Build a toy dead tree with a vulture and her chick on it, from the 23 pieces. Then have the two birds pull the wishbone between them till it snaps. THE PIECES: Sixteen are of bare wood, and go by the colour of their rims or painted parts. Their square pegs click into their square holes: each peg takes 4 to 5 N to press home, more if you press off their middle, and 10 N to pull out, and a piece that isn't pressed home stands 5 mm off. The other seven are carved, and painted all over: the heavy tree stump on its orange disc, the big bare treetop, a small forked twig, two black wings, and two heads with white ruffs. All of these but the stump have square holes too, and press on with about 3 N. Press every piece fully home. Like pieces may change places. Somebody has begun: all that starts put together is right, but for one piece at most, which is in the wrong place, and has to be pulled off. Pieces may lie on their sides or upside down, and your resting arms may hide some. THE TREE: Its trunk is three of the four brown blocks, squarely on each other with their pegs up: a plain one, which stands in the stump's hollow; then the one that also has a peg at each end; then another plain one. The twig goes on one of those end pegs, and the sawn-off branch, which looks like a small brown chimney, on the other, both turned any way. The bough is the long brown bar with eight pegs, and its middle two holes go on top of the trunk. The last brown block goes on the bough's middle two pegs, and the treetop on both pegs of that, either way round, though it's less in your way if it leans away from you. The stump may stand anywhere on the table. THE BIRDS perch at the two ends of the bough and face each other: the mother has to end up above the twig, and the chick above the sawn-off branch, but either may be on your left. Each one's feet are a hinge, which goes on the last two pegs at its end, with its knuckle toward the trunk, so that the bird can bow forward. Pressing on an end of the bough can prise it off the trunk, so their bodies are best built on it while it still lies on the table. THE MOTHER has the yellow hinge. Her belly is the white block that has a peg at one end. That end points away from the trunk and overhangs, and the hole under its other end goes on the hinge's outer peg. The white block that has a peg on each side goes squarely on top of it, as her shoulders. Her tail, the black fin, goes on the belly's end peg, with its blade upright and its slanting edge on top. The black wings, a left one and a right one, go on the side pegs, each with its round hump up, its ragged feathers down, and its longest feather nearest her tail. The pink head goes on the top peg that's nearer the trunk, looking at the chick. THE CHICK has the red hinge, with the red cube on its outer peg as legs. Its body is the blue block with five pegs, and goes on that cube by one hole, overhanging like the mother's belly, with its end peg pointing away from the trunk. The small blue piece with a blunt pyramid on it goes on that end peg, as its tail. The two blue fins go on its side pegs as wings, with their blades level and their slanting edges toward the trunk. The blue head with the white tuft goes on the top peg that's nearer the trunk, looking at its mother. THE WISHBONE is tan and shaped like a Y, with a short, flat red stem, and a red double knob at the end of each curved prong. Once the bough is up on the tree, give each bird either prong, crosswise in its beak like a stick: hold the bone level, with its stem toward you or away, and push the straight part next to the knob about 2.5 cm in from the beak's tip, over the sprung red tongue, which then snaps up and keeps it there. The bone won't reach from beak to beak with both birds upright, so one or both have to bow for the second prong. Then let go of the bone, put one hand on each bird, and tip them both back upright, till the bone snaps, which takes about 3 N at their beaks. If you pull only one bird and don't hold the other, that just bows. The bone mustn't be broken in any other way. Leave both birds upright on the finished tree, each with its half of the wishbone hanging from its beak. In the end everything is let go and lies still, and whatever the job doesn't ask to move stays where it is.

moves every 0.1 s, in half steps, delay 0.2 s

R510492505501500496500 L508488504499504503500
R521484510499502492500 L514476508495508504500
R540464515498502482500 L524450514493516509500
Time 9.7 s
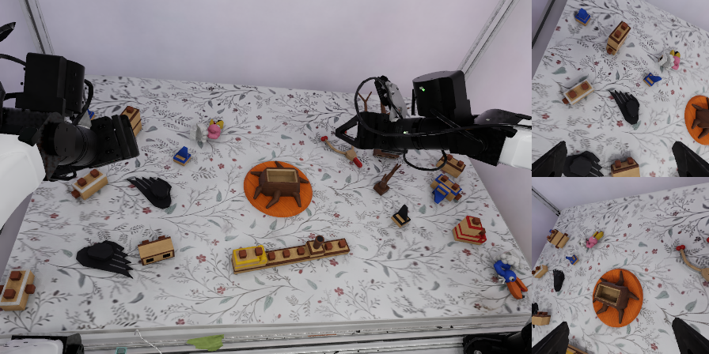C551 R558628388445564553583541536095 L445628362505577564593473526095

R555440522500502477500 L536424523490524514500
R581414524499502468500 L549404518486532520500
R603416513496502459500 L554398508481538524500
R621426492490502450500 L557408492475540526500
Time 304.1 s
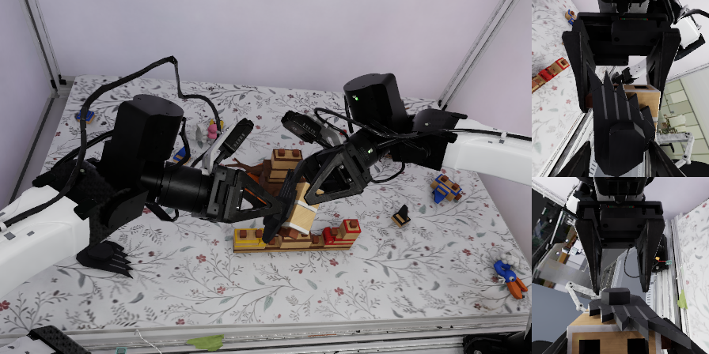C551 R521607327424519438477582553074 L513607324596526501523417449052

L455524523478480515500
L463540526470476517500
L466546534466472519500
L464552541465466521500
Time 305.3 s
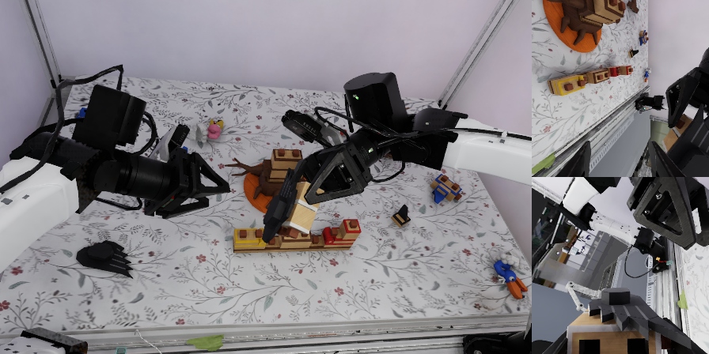C551 R521606327424519438477582553074 L495623339582552522554416498052

L443556525464456524500
L441556524464456524500
L439556520466456523500
L437556514467454525500
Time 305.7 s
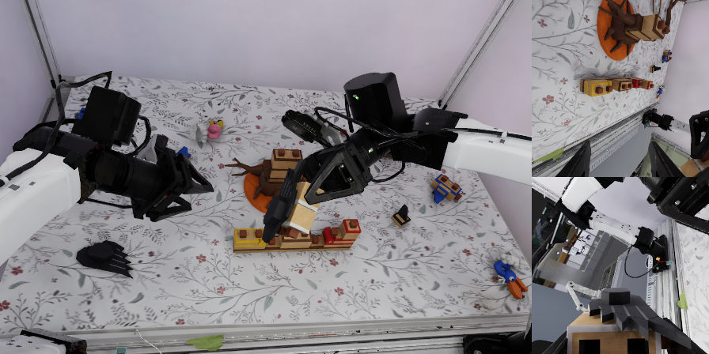C551 R521606327424519438477582553074 L487631343572564527560423523052

L436554511467454525500
L434554507465454526500
L431556504465454526500
L430554500465454528500
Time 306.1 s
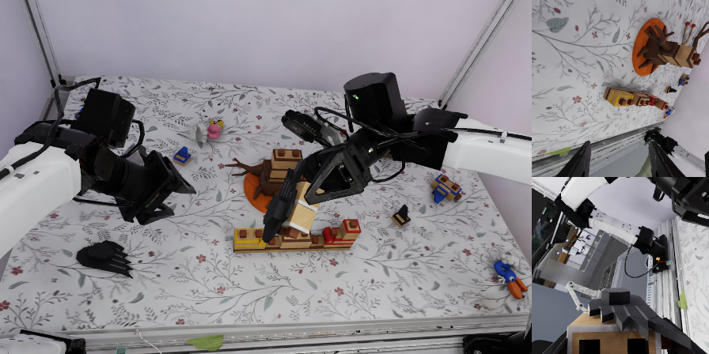C551 R521606327424519438477582553074 L479639346560575528561435545052

L428552496467454527500
L427548493468454529500
L424546491468454529500
L424546485469454531500
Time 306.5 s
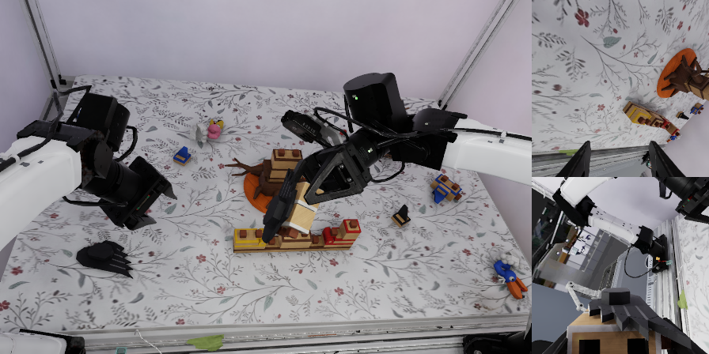C551 R521607327424519437477582553074 L470646346546585526556450566052

L423544481469454531500
L421542476467454531500
L419542472467454533500
L418540468467454533500
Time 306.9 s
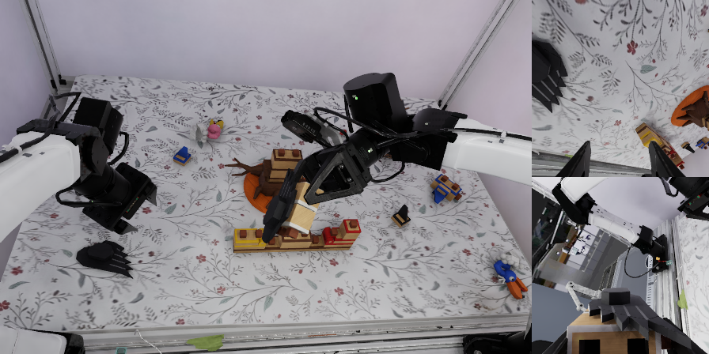C551 R521607327424519437477582553074 L461653345532593521547466581052

L424534466470458534500
L438524470476466528500
L445520471478470527500
L452516473481474524500
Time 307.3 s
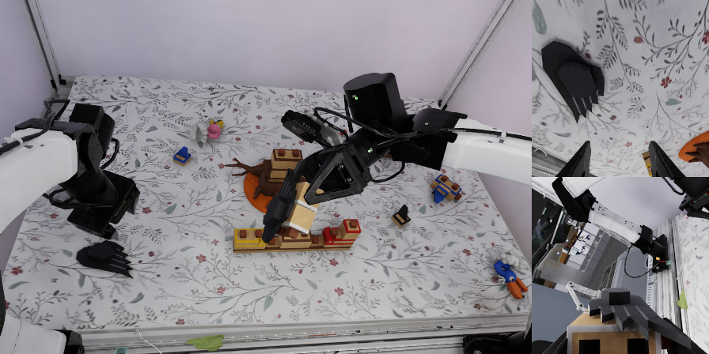C551 R521607327424519437477582553074 L452658343518598513534482592052

L454516472482476521500
L459514475484478521500
L466510478487482517500
L473514478488486515500
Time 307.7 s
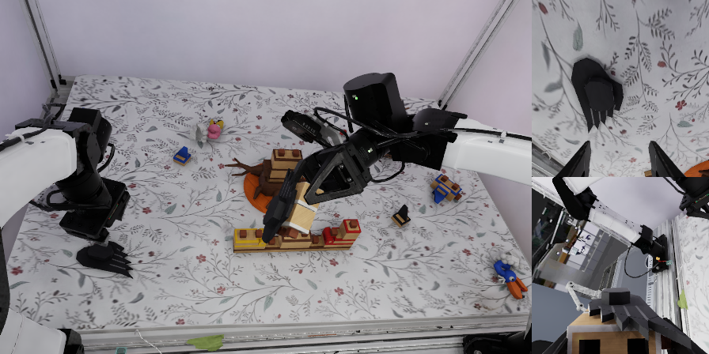C551 R521607327424519437477582553074 L446661341509599508525490596052

L477516479488488513500
L477520479488490513500
L477524477488490513500
L477524479490490512500
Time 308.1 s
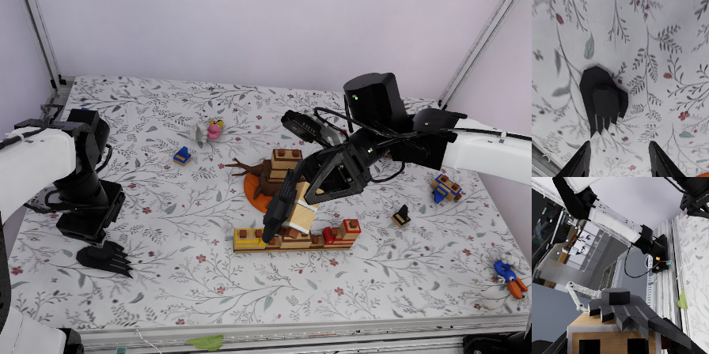C551 R521607327424519437477582553074 L444662340506600506522493597052

L479520478491490512500
L484518478491492510500
L485516478491494510500
L486516480493494509500
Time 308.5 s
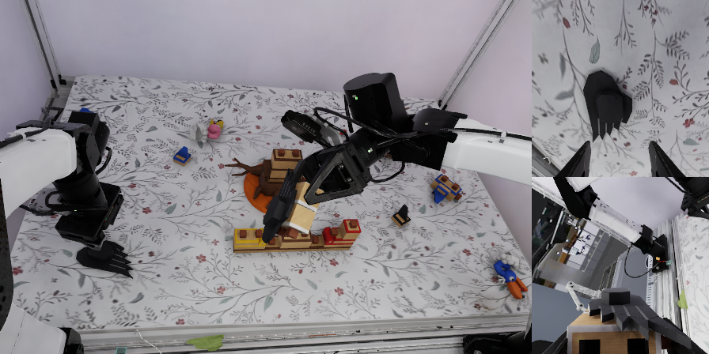C551 R521607327424519437477582553074 L443663340504600504520495598052

L484514480493494509500
L487512483495494508500
L491506488496496506500
L495504493
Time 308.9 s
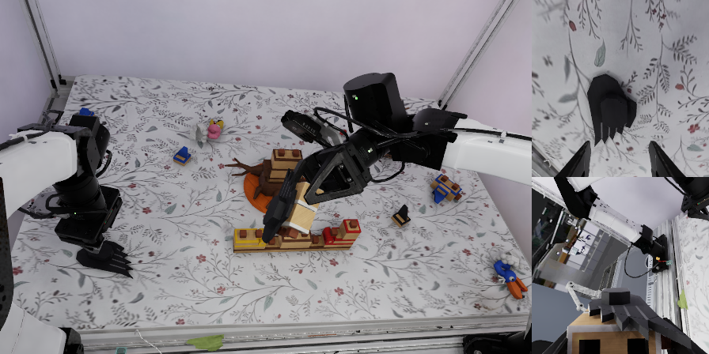C551 R521607327424519437477582553074 L442664338502600503518497598052

L499500496
hold
hold
hold
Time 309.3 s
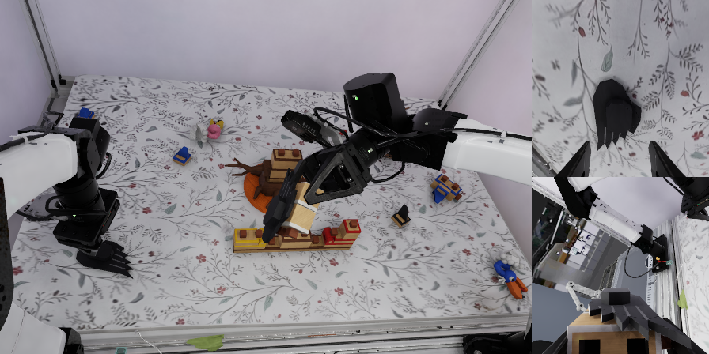C551 R521607327424519437477582553074 L441665338500600502517498599052

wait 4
L501516497
L501530497
L502532499
L501530508
L501522519508500499500
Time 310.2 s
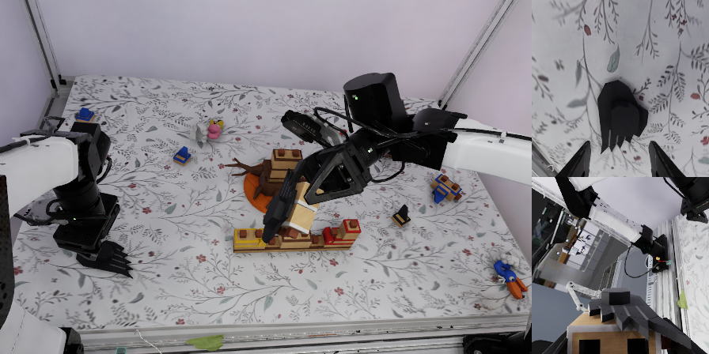C551 R521607327424519437477582553074 L441667335500600499517501599052

L501522519508500499500
L500522517506500500500
L500518517506500500500
L500516517506500500500
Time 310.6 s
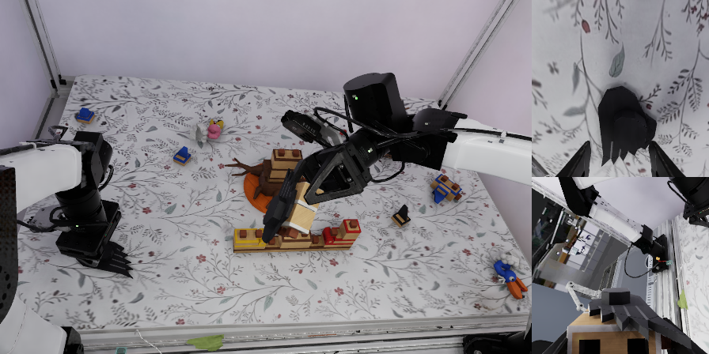C551 R521607327424519437477582553074 L441671335500600498517502599052

L499516515508500499500
L501514515508500499500
L500510513506500500500
L499504515506500500500
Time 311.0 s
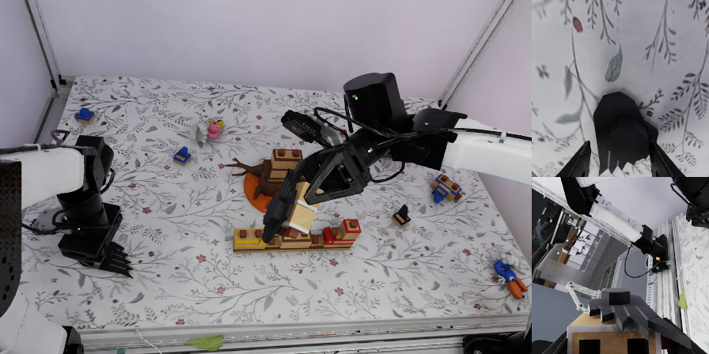C551 R521607327424519437477582553074 L441674335500600498517502599052

L499502515506500500500
L501500515506500500500
L500500513
L500500511
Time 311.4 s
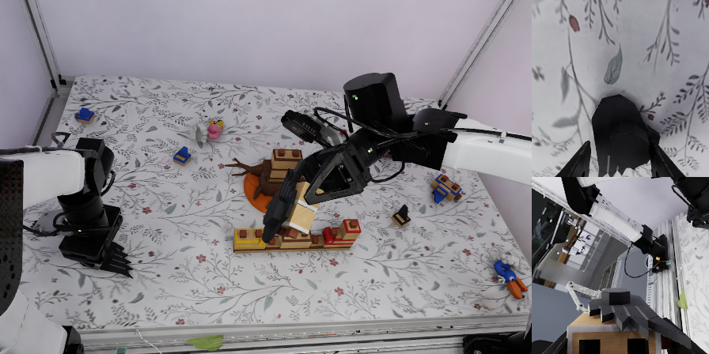C551 R521607327424519437477582553074 L441675336500600499517501599052

L500500506
hold
hold
hold
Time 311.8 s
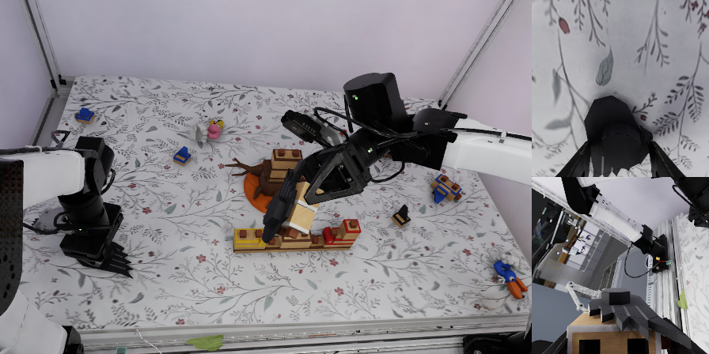C551 R521607327424519437477582553074 L441675337500600501517499599052

L500500500500500500466
L500500500500500500466
L500500500500500500478
L500500500500500500489
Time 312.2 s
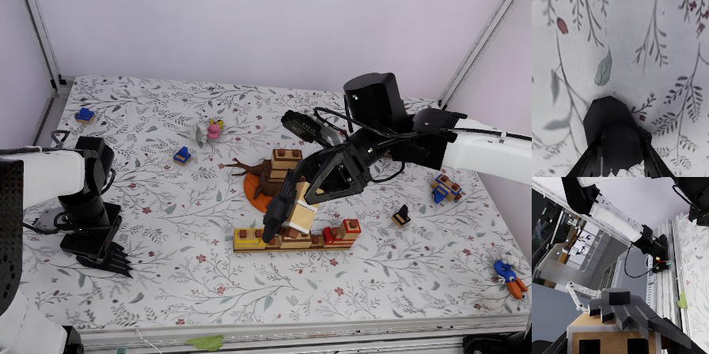C551 R521607327424519437477582553074 L441675337500600501517499599035

L500500500500500500489
L500500500500500500489
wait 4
R499502504499504496490
R498504507500508494490
R498508518500518489490 L500484500
R497512527501528485490 L500470500
R499514539501542480490 L507448514505504502490
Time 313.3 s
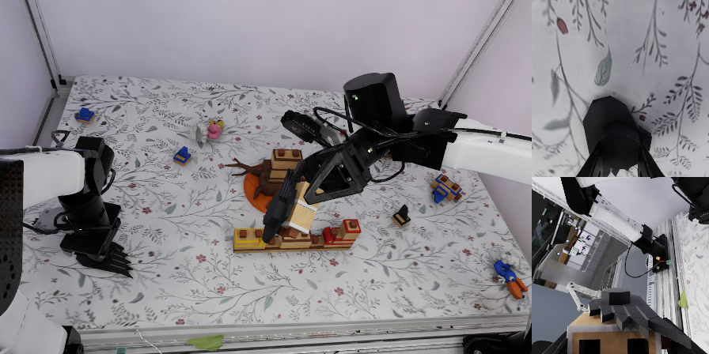C551 R521607327424519438478582552074 L441675337500600501517499599029

R506516545501550478490 L513428529512510509490
R512508551501556478490 L525426557524514514490
R512496557502558482490 L534434570531518521490
R512494549502548489490 L526456554526514518490
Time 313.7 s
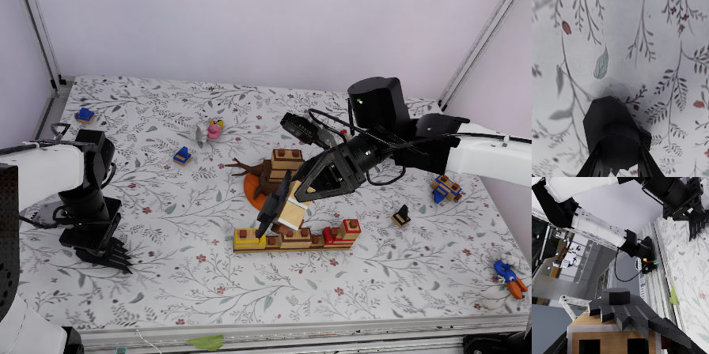C551 R520611331418526449494585553074 L442670339499600504519497598029

R512498551501548491490 L530460564530512519490
R515504552499550492490 L534456575538510518490
R515504548499546492490 L535454577538510516490
R519498551501548496490 L545448583543510514490
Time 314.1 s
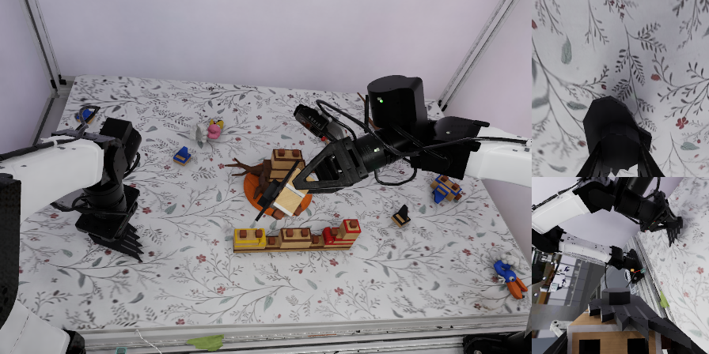C551 R521611336412532466511585551074 L448665345492599513529490595029

R522492554501548497490 L548444585547508513490
R523494551502546499490 L550446580545508511490
R526494554500548500490 L560442578548508508490
R527496556501548502490 L566436580551506505490
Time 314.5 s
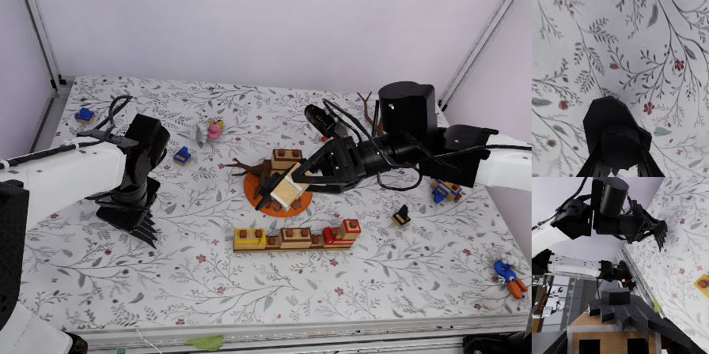C551 R522613341409536481524586546074 L455662352487595528538479590029

R528496554499548503490 L564438577548506504490
R531494555499548504490 L574432573549506501490
R533492554500550506490 L577430570551504499490
R534490553501548508490 L581432564550504497490
